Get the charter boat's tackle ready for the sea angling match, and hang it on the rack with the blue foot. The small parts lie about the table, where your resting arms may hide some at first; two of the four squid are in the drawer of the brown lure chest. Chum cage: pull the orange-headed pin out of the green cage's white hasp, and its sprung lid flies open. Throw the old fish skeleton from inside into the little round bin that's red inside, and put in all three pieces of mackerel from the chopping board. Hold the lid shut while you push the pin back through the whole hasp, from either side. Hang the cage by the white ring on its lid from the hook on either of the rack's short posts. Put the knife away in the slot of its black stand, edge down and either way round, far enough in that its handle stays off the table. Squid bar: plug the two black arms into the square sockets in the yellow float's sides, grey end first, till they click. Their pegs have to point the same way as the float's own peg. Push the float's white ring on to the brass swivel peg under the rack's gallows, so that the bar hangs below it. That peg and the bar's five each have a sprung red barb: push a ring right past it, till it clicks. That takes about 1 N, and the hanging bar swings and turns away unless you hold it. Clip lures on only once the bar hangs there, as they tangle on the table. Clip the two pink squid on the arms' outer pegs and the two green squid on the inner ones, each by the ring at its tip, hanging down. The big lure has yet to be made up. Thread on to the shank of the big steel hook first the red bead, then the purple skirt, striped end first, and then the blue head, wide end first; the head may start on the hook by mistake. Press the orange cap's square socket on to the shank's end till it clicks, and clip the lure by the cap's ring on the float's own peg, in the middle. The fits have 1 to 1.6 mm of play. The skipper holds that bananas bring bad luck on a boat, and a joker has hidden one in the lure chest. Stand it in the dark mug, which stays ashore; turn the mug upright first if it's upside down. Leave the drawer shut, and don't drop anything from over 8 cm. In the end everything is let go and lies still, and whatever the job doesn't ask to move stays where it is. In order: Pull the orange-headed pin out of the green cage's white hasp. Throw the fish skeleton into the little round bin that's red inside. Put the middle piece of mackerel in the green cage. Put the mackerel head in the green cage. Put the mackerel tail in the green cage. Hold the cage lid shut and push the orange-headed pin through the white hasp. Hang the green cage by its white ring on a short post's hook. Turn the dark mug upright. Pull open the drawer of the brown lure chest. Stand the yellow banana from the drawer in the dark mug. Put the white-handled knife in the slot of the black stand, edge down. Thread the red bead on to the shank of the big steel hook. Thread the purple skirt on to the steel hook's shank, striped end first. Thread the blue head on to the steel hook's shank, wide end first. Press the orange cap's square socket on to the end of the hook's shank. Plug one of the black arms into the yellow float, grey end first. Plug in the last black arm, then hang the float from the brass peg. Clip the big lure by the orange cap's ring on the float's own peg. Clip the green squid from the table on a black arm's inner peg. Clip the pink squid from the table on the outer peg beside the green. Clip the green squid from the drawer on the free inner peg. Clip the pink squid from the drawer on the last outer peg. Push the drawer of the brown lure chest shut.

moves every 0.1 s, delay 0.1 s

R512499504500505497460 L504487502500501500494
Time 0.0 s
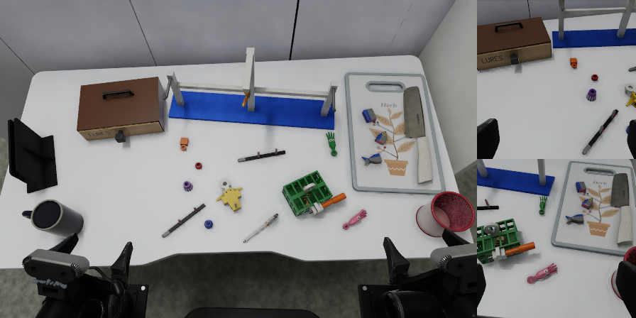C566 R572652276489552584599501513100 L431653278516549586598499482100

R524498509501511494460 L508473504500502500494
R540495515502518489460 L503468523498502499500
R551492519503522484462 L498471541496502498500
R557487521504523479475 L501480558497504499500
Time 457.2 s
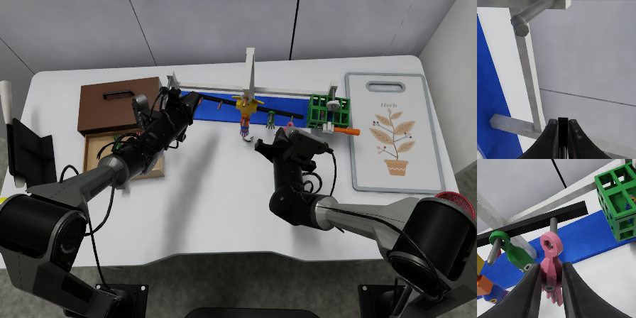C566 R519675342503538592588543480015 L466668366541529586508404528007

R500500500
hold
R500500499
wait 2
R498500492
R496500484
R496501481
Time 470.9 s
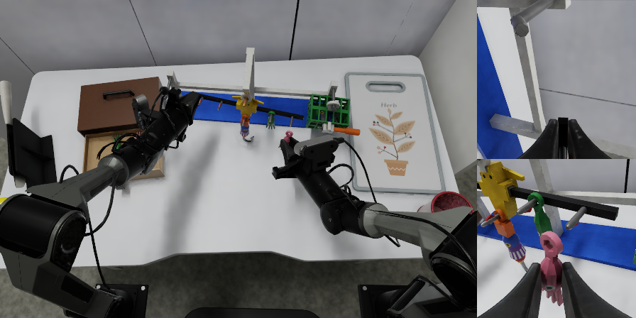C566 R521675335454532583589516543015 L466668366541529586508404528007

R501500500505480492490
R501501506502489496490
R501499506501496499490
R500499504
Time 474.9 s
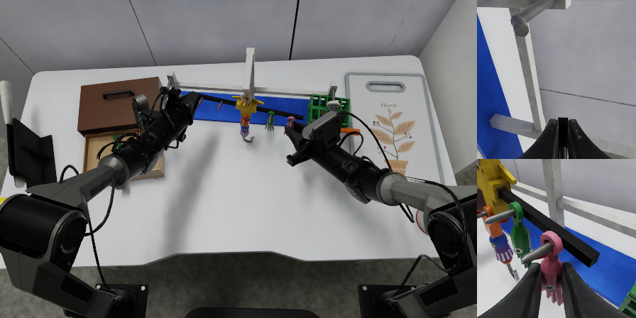C566 R524676346442532575581509558015 L466668366541529586508404528007

R502502507
R503502508
R500500500500500500490
R500500500
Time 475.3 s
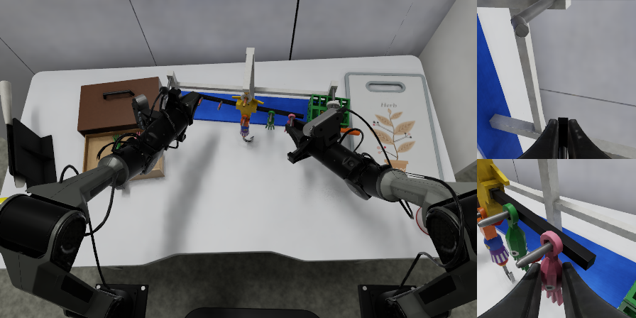C566 R524676347442532575580508559015 L466668366541529586508404528007

R500500499
hold
hold
hold
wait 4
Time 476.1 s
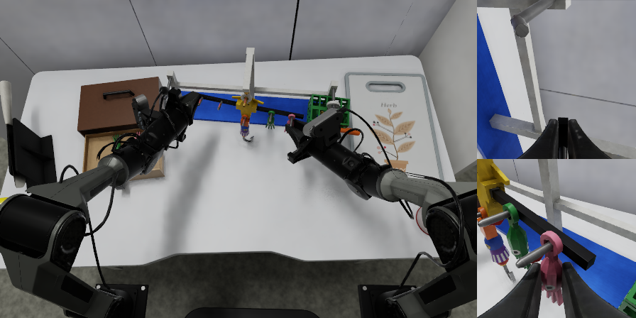C566 R524677347442532575580509559015 L466668366541529586508404528007

hold
hold
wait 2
R500500499500499499514
R499500498500499499511
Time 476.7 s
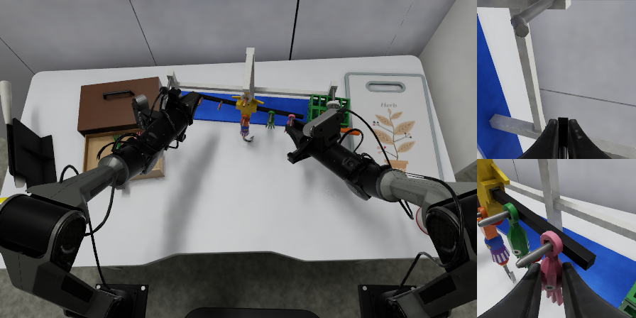C566 R524677347442532575580509559017 L466668366541529586508404528007

R499500498500499500508
R499500498
R503499493
R507498488
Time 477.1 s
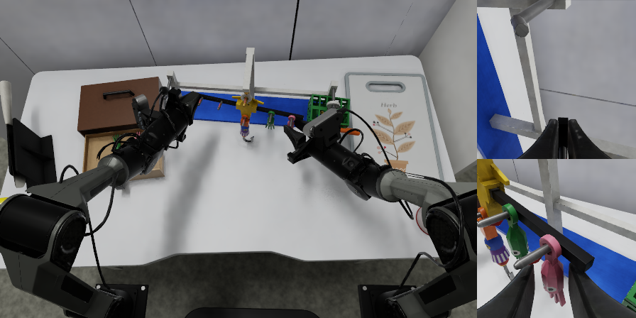C566 R524677347442532575580509559025 L466668366541529586508404528007

R513495483502499497500
R517494481504498495500
R516493486514495484500 L499500497500497500494
R513493491523493475500 L499500495500494500494
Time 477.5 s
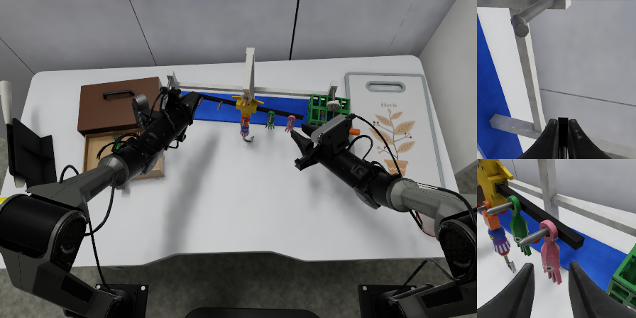C566 R529675342443532576580502560025 L466668366541529587508404528007

R510492498532490465500 L497500491499490500494
R510491503538490460500 L496500488499488500494
R510490506540490457500 L497500488499489500494
R510492506541490456500 L497500490500491500494
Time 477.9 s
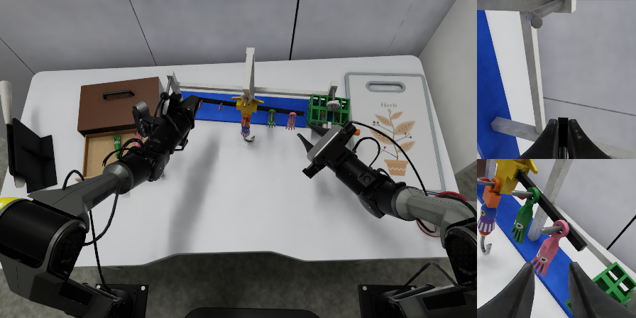C566 R532671342445524580561447558025 L466668362531530590504405530007

R511496506540490455500 L497499494501494500494
R510497506540490455500 L498498498501497501494
R504498508533492463500 L498498499
R498500510526493471500 L499498500
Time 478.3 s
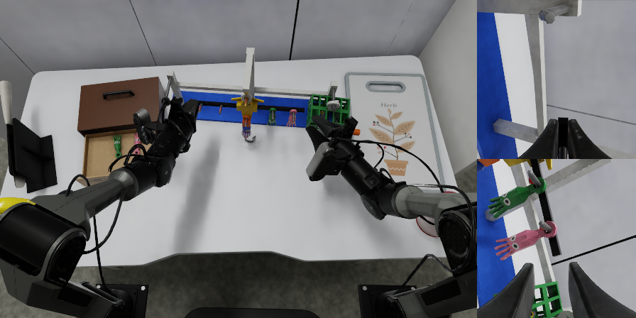C566 R536669345446514583519406528025 L466668361527530592503405530007

R493501511515496484500
R491501513508497493500
R493501509503498498500
R495501504
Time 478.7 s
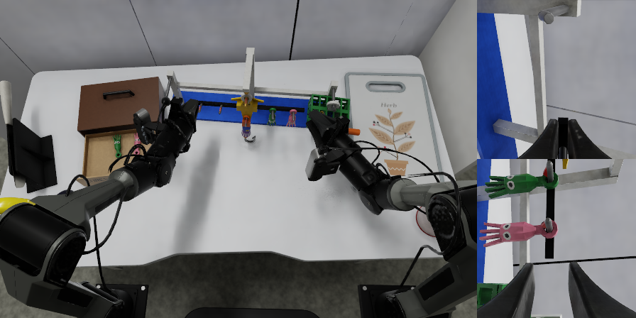C566 R535669349445511583505401516025 L466668361527530592503405530007

R496501501
R496502500
R496502500
R496502500
